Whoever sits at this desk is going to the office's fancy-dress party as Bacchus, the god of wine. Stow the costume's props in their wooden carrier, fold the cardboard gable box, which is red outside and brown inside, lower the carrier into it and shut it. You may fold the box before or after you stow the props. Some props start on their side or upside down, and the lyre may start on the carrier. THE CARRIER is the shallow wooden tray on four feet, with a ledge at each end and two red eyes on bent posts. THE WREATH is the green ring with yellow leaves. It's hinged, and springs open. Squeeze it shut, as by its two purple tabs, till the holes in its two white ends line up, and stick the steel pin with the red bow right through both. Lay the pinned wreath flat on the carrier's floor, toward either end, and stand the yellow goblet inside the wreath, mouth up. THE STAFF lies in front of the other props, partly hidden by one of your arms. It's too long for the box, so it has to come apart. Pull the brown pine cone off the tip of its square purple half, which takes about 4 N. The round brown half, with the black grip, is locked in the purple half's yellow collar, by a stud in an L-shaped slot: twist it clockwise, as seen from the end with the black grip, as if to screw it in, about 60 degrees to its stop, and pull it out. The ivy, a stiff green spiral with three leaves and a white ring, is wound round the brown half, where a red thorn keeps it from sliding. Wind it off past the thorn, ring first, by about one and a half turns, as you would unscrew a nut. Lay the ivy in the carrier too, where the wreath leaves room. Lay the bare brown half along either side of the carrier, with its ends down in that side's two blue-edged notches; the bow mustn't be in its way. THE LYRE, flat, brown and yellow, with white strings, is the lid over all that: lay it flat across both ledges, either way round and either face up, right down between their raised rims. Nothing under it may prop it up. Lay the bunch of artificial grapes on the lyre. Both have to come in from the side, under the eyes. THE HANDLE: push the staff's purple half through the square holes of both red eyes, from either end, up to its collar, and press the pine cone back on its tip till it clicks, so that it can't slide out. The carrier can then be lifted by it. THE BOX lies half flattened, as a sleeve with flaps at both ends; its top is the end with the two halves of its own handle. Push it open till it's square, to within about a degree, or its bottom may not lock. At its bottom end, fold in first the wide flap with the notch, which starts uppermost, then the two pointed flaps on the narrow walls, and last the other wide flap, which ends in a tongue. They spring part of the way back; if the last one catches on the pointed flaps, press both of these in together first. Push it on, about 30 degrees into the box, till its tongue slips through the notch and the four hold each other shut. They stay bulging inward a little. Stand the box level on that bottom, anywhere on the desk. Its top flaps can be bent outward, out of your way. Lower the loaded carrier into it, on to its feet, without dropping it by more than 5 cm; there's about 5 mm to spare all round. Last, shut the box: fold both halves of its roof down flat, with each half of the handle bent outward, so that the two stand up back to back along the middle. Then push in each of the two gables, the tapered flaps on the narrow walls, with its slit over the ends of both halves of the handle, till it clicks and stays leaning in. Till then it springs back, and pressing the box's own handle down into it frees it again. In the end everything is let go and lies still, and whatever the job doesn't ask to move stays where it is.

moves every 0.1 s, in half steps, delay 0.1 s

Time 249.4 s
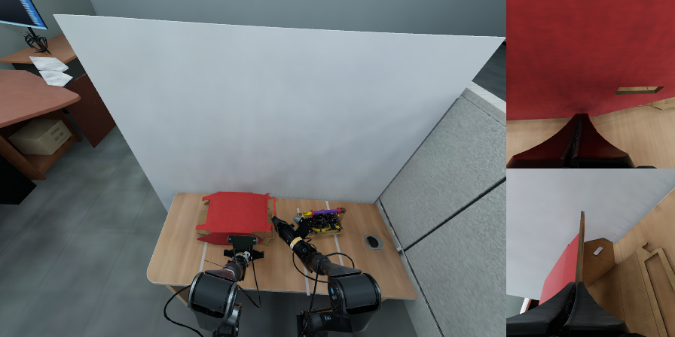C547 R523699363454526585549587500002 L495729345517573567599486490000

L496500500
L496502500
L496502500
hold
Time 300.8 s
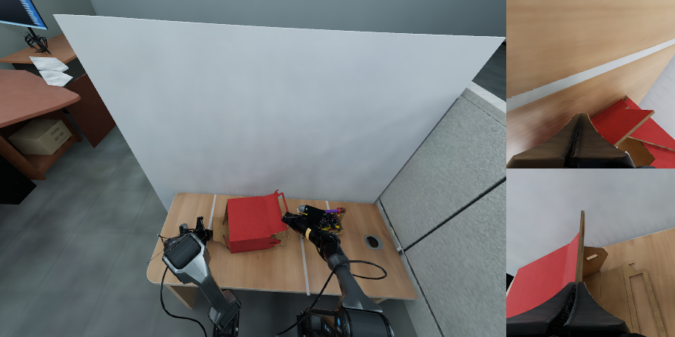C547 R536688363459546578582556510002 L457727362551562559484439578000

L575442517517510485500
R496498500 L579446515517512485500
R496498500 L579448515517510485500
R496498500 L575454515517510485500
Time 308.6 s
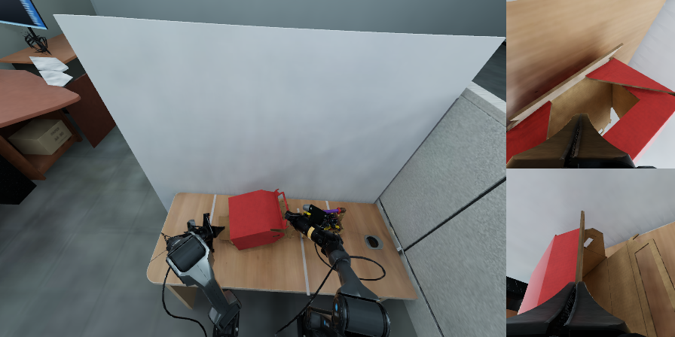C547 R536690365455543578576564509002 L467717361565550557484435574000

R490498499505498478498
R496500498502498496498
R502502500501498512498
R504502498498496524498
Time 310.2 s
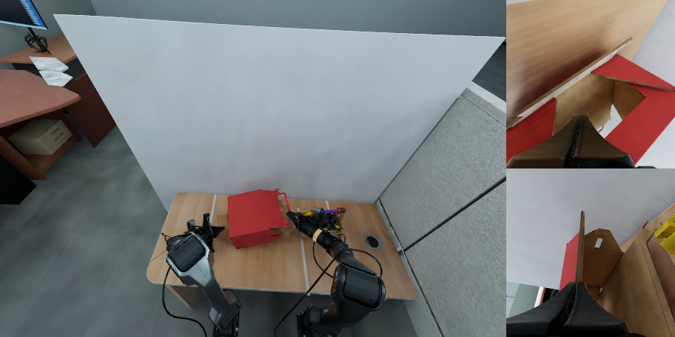C547 R538692366440523576540591504002 L467717361565550557484435574000

R483486489501498486498
R481480489504498476498
R481478489506498468498
R481480491506496468498
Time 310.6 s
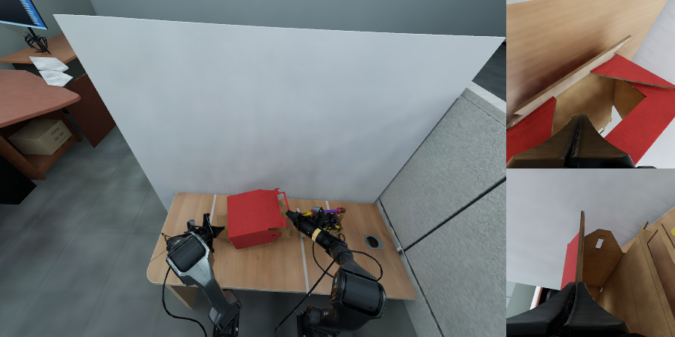C547 R537690366442527577548588505002 L467717361565550557484435574000

R483484493504496470498
R485488493502498474498
R485488493502498476498
R485490491502498476498
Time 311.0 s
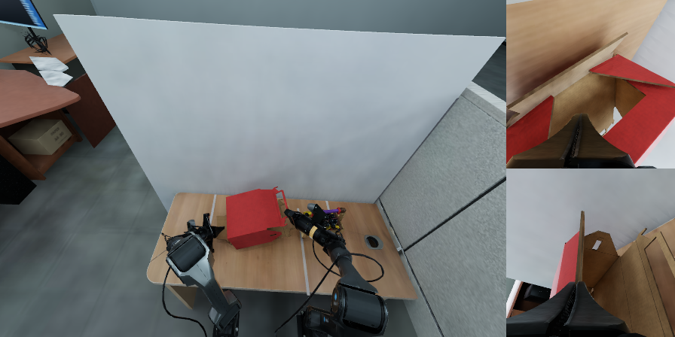C547 R535687366447534577560580506002 L467717361565550557484435574000

R485488493504496476498
R487492493503496482498
R492496495501498488498
R494498494502498494498
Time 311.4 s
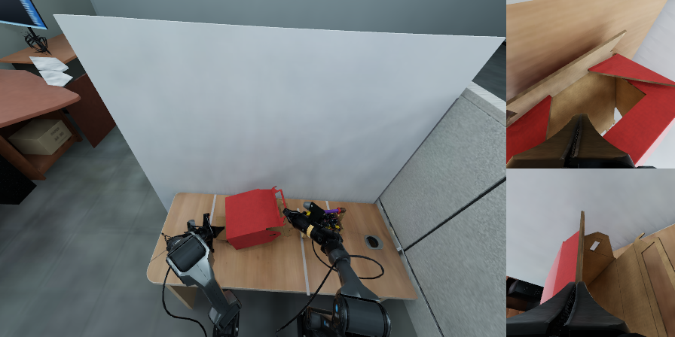C547 R533686365449538577567574507002 L467717361565550557484435574000

R496498494
R496498494
R496498494
R498500494
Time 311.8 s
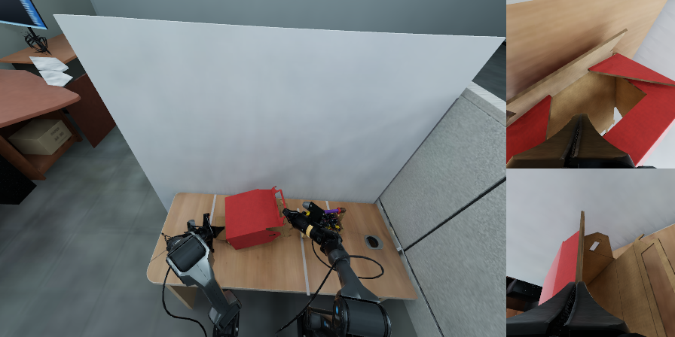C547 R533685365450538578567574508002 L467717361565550557484435574000

R498502496
R500502496
R500502498
R500504498
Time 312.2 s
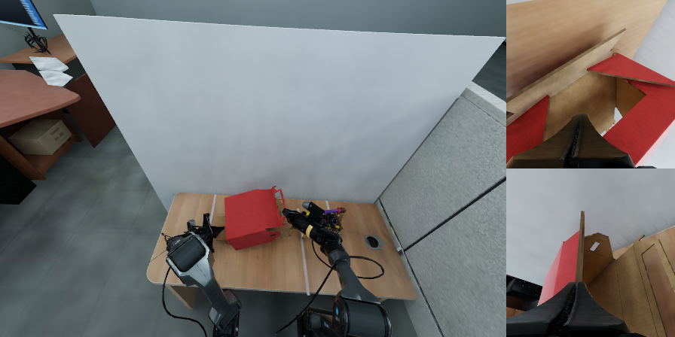C547 R533685365449538577568573509002 L467717361565550557484435574000

hold
hold
hold
hold
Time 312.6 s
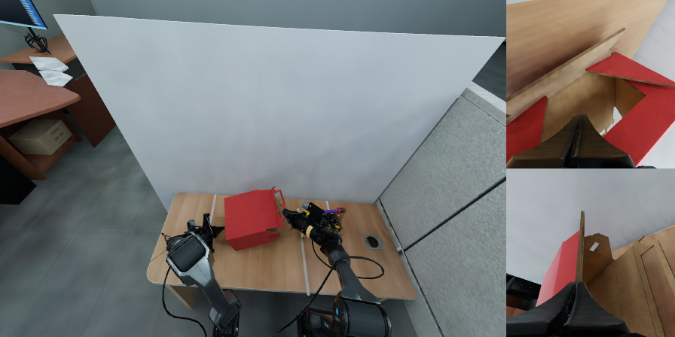C547 R533685365449538577568573509002 L467717361565550557484435574000

hold
R506506502 L496476498497502510500
R514512503498500502498 L492452499493504520500
R518518503 L490432499490504531500
R522522505498500506498 L488422501490506537500
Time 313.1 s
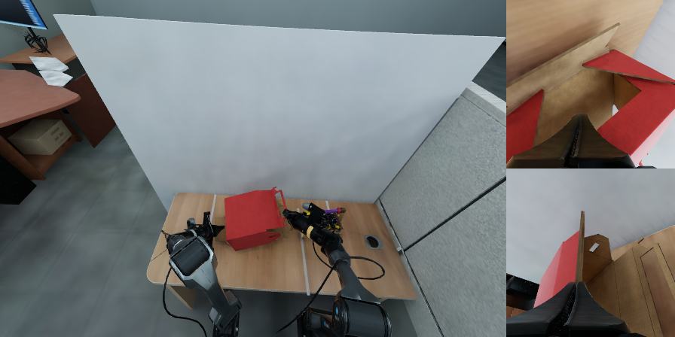C547 R534686365450538577569572509002 L467711361562556555489437577000

R520524505499498508498 L508424505490504533500
R518522505499498508498 L529428508490502529500
R512516503498498506498 L531446510493502520500
R512516503 L537450514495500520500
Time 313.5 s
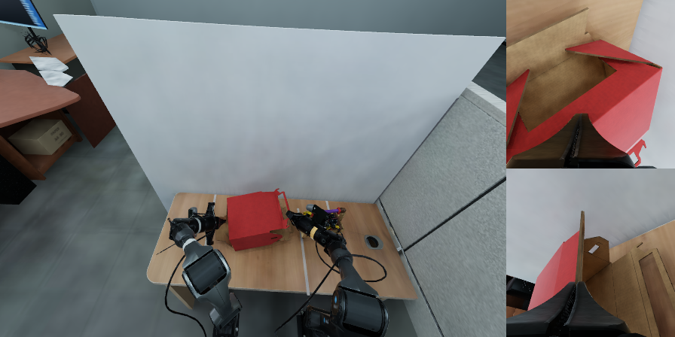C547 R538690365449538577567574509002 L471700362554568550501440580000

R512516503 L545450517497500520500
R510516503 L541454517497500518500
R510516503 L549464515499498516500
R512518503 L559476514499498516500
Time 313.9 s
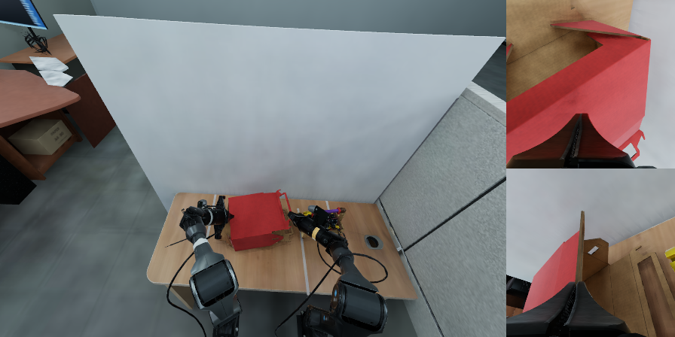C547 R540692365449538577567574509002 L481695363551573546507444582000

R512518503 L555482514501498516500
R512518503 L559490514503498514500
R512518503 L565496516503498512500
R510516503 L561498516503496512500
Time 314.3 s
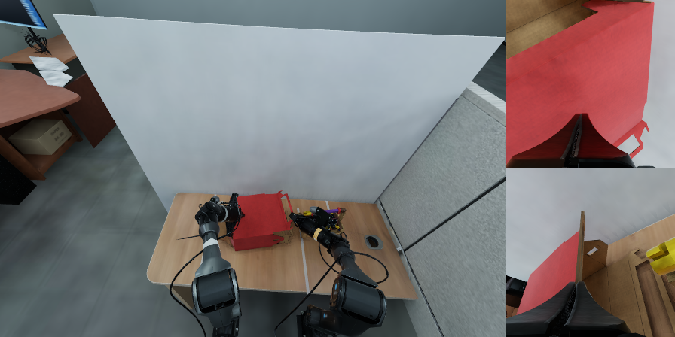C547 R542695366448538577567573509002 L493694364547577544511446583000

R506512502 L563502514503496510500
R502506502 L567504512503496512500
L559502510503498510500
L553512512503498508500
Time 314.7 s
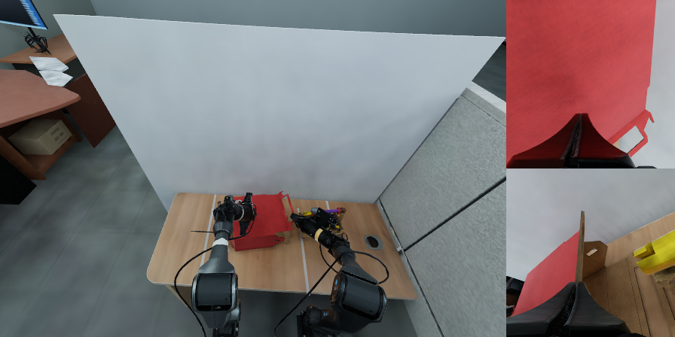C547 R543696366448538577567574509002 L505695365543579543514447584000

L547520517504498506500
L535526518504496504500
L521530515504496504500
L507530512
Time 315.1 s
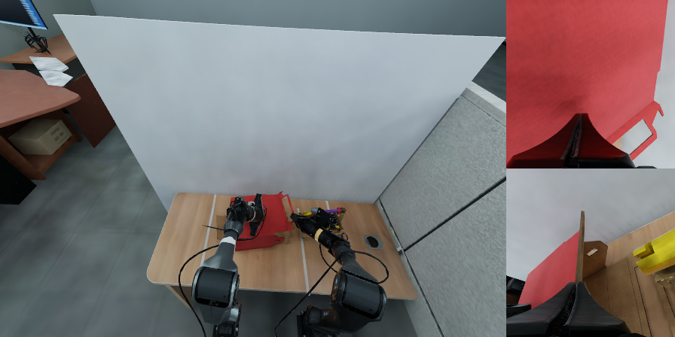C547 R543696366448537577566574509002 L513699366542580543514447584000

L499528510
L497516510
L496516506
R502494500499500508498 L496516502
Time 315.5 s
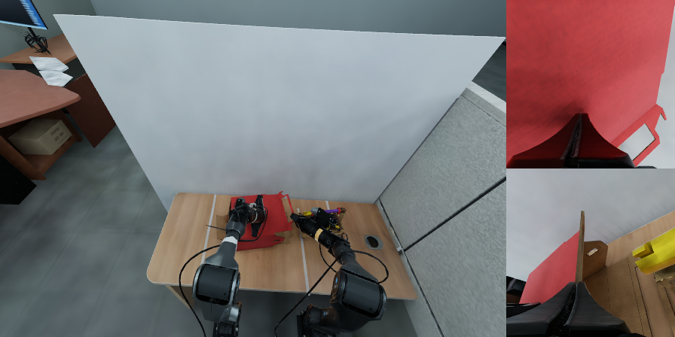C547 R543696366448537577566575509002 L513700367541579546513445583000

R502488500499500514498 L496516500
R500482500497500518498 L496516500
R498478500497500520498 L494516500
R496474500497500520498 L496514500
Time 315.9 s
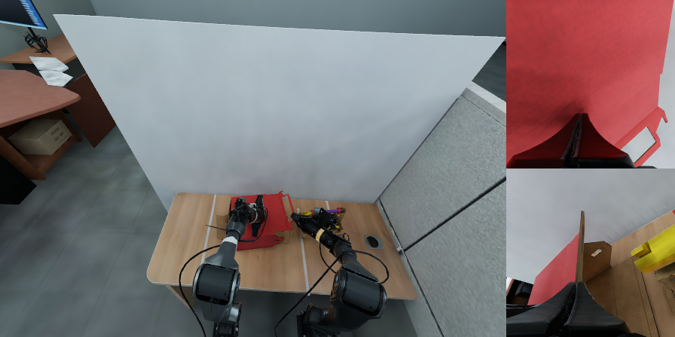C547 R543694366445533577559580507002 L513700367541578547513444582000

R494474500497500520498 L496514498
R490474499497498520498 L496514498
R488474499497498520498 L496512496
R484476497497498518498 L496512496
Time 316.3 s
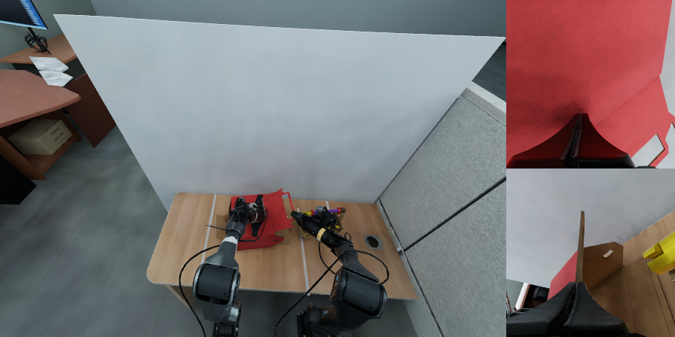C547 R542691366442528576550586506002 L513700367541578547513444582000

R484478497497498516498 L498512496
R484480497497498512498 L498512496
R484480497499500512498 L498512496
R482480497499500512498 L498512496
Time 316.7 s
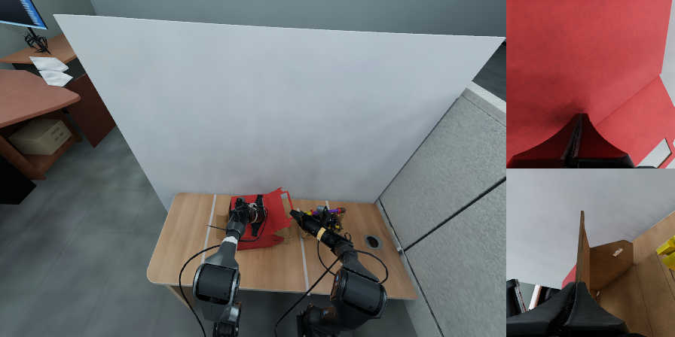C547 R541689366440525576544590505002 L513700368541578547513444582000

R482482495499500512498 L498512496
R486486495499500508498 L498512494
R490488495 L497512492
R492490495 L498512494
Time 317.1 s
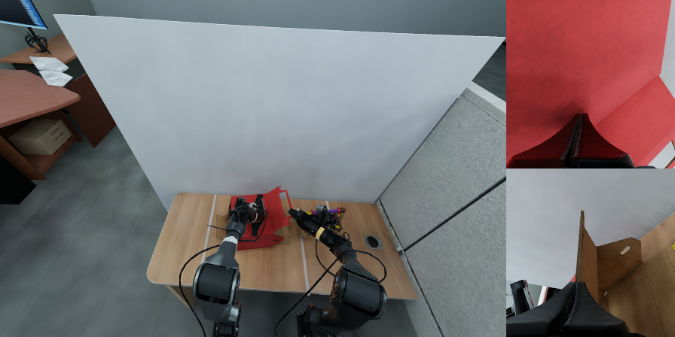C547 R539687366439523576541591505002 L513700368541578548513443581000

R494492494 L498512494
R494492496 L498512494
R496492496 L497512492
R496494496 L497512492
